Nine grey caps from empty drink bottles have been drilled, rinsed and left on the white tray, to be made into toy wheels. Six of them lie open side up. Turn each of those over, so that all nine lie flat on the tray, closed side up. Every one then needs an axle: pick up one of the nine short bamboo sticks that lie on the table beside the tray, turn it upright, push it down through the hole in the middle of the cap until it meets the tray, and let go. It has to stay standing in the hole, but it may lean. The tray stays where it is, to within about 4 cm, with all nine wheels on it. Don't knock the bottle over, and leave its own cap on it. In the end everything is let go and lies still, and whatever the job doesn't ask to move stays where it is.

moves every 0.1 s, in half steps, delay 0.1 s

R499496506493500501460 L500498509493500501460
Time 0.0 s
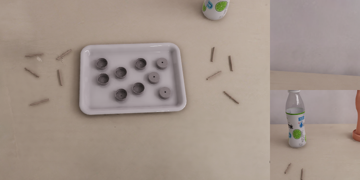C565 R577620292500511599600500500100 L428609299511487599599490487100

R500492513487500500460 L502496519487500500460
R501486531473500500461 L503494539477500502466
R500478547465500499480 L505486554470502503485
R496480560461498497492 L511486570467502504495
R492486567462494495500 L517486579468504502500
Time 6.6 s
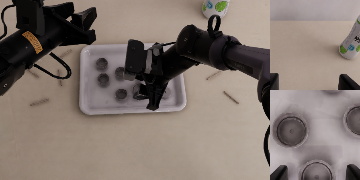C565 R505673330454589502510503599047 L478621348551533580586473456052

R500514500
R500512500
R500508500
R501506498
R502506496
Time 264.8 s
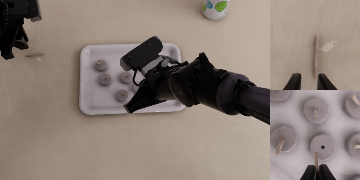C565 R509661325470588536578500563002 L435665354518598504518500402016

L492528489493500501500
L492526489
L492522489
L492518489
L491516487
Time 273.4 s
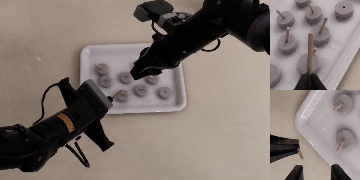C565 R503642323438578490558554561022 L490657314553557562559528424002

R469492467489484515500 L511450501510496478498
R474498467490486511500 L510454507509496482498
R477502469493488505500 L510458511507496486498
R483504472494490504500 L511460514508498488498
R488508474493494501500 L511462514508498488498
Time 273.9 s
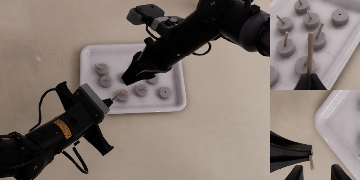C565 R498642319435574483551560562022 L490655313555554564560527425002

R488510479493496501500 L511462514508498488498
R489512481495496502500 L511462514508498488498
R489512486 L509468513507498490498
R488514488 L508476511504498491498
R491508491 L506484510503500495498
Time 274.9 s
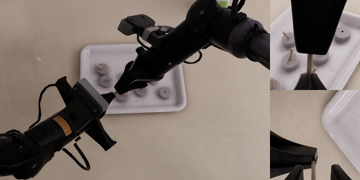C565 R496646316435573480549561562022 L492650314558549566562526426002

R500498496
R500498496
hold
hold
hold
R497498496
R499498497
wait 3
R500498500500500500478
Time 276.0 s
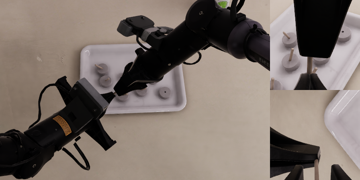C565 R495646315435573479549562562022 L492650314558549566562526426002

R500498500500500500478
R500498500500500500490
hold
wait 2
L498500499500500500515
L500500500500500500515
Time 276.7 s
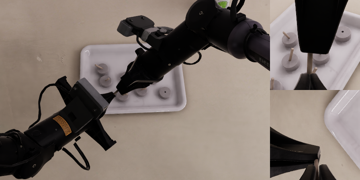C565 R495646315435573479549562561003 L492650314558549565562526426005

L500500500500500500511
hold
hold
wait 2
R515492511502502496498 L486490487498498499500
R531486519503504495498 L474480476496498500500
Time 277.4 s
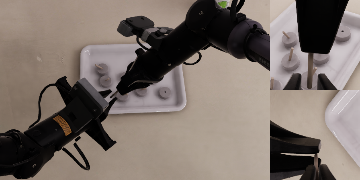C565 R495645315435573478549562561003 L492650314558549565562525426016

R546496515506510483498 L461482484483492498500
R558512512509514471498 L455494496470488499500
R560528504513518464498 L444502511461482499500
R562540501517522459498 L439498522456478499500
R561538503523522460498 L431492524460474501540
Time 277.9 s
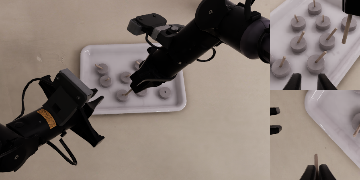C565 R505647316446583487564550559003 L482648315552560560570510429016

R558534503527522462498 L420492524463470504540
R540522508521516475498 L442494514476480504529
R539516512524514478498 L440492509478478505510
R540512513527514480498 L432490507479476508500
R537508511527512482498 L438488508481476507500
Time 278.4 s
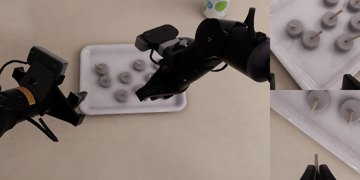C565 R514651315463593504577528557003 L469647318539574555582499442059

R538504514530512483498 L431488505483476507500
R535498515534512485498 L423486503482472509500
R529496514532510489498 L432486503486474507500
R526506524537508493498 L434486499486474507500
R522516528537506496498 L439488497488478507500
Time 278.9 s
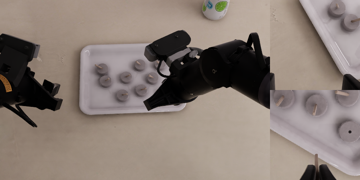C565 R521651316473594523583510554003 L454645319525582551591499458059

R517516526532504498498 L451488496490482506500
R512520526523502498498 L467490495494488504500
R506522525515500501498 L478492496496492503500
R502524523511498501498 L486492498499494502500
R504528520509498500498 L487492498
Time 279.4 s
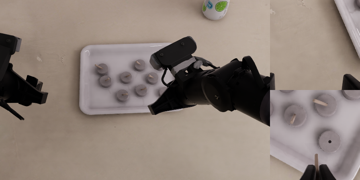C565 R523655319475590536585502553003 L448644319518586549594499466059

R506528516507498499498 L489492499500496500500
R506524516 L491492500
R506524516 L496492500
R508522515 L498492499
R508524515 L501494498
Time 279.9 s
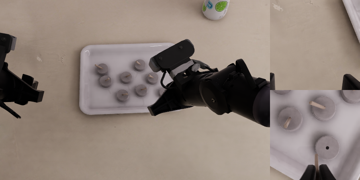C565 R523659321475589538584501554003 L445644319516586548595500469059

R507518512 L503494499
R506512510 L503494499
R505508507 L503496499
R505508507
R505506507
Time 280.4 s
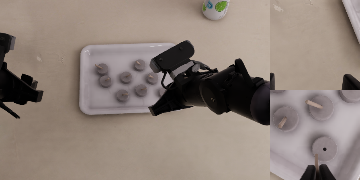C565 R524660322475589538584501555003 L445643319516586549595500469059

R503506508
R504506506
R503504504
hold
hold
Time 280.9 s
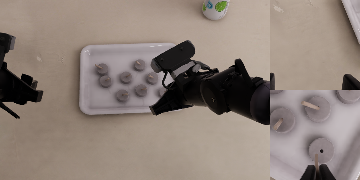C565 R524661323475589539584500554003 L445643319516586549595500469059

hold
R499500506
R500502513500502500498
R500504513
R500502513
R498500508
R497500507
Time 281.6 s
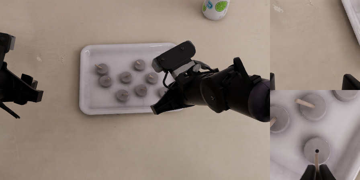C565 R525663324476589538584500554003 L445643319516586549595500469059

R496502505
R499504502
R500504500
R501506498
R502508496
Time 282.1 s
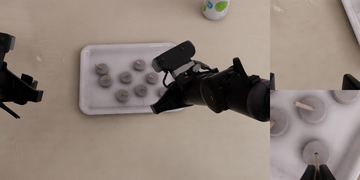C565 R525664324475589539584500554003 L445643319516586549595500469059

R502508496500502500498
R502506496
R498506499
R498506499
R498508499
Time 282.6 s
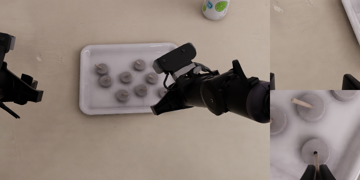C565 R525665324475588540585500553003 L445643319516586549595500469059

R497508496
R498508495
R498506495
R497502496
hold
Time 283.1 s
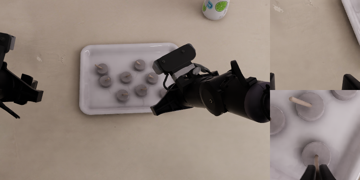C565 R526666324475589539585500553003 L445643319516586549595500469059

hold
hold
R498502499
R497504501
R499506502
R498506504
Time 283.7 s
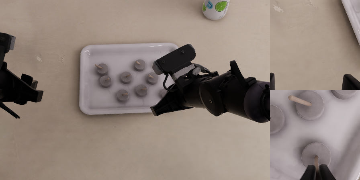C565 R526666324476589539585500553003 L445643319516586549595500469059

R498504504
R496502503
hold
hold
R499498502
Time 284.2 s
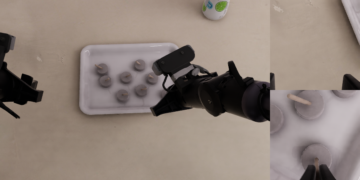C565 R526667324476589539585500552003 L445643319516586549595500469059

hold
hold
hold
R497502501
R497506501
R499506502
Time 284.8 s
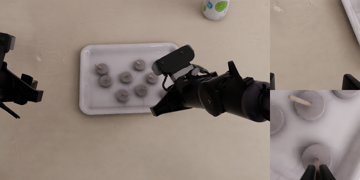C565 R525667324476589539585500553003 L445643319516586549595500469059

hold
R500502500498500499514
R501502498498500499510
R501502498498500499506
hold
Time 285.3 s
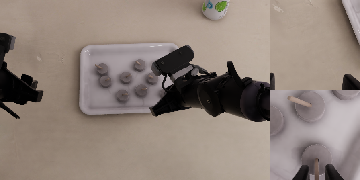C565 R525668324476589540585500553012 L445643319516586549595500469059

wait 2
R502488496
R503474495
R514448493502504501500
R525424494504506502500
R551416496505512503540
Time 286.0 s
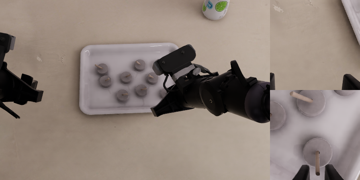C565 R526662323476589539585500552012 L445643319516586549595500469059

R577418497506518501540
R590434497506522501534
R588452491504522500515
R578466491502520501505
R552480494500512500500
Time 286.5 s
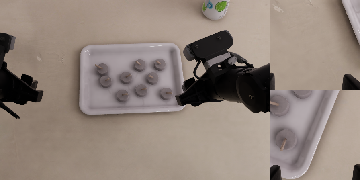C565 R539650323479587545591500542059 L445643319516586549595500469059

R543484494502510501500
R539486492503510499500
R538486490502510501500
R533486491502510501500
R530488492502508501500
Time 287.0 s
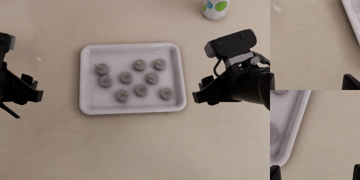C565 R547646322483587547594500535059 L445643319516586549595500469059

R523492493
R523492493500506500500
R521492492
R521492492502506501500
R521492492503506499500
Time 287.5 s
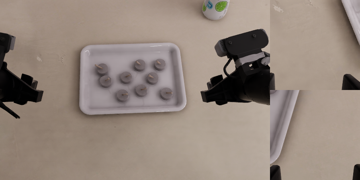C565 R551645321484586548595500532059 L445643319516586549595500469059

R516494494
R511496496
R510498498
R510498498
R510498498
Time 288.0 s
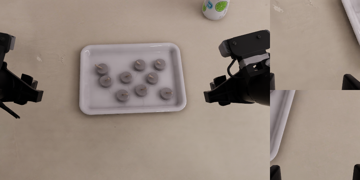C565 R552645320484586548595500530059 L445643319516586549595500469059

R508498497
R505498498
R504498500
R503500499
hold
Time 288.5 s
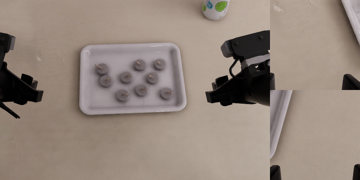C565 R553644320485586549596500530059 L445643319516586549595500469059

hold
hold
hold
hold
hold
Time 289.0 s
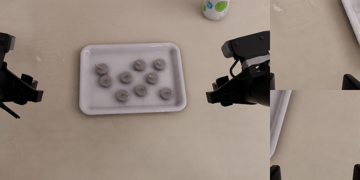C565 R553644320485586549596500530059 L445643319516586549595500469059

hold
hold
hold
hold
hold
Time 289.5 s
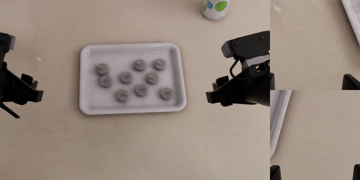C565 R553644320485586549596500530059 L445643319516586549595500469059

hold
hold
hold
hold
hold
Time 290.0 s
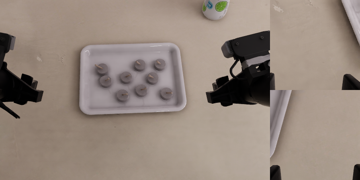C565 R553644320485586549596500530059 L445643319516586549595500469059

done
